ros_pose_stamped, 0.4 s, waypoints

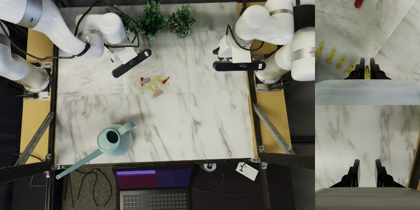R 31 -304 126, 0 0 -100, -1 -100 0, 25. L 70 126 56, 0 0 -100, -55 83 0, 9. Camera -310 -8 967, 17 -1 -98, -4 -100 0
right_pose: {position: {x: 0.0310, y: -0.3037, z: 0.1261}, orientation: {x: 1.000, y: -0.003, z: 0.001, w: 0.001}}
right_gripper: {position: 0.0249}
left_pose: {position: {x: 0.0697, y: 0.1258, z: 0.0556}, orientation: {x: -0.288, y: 0.958, z: 0.000, w: 0.001}}
left_gripper: {position: 0.0089}

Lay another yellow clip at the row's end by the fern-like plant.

right_pose: {position: {x: 0.0309, y: -0.3036, z: 0.1261}, orientation: {x: 1.000, y: -0.003, z: 0.001, w: 0.002}}
right_gripper: {position: 0.0242}
left_pose: {position: {x: 0.0992, y: 0.1825, z: 0.0401}, orientation: {x: -0.023, y: 1.000, z: 0.000, w: 0.003}}
left_gripper: {position: 0.0000}
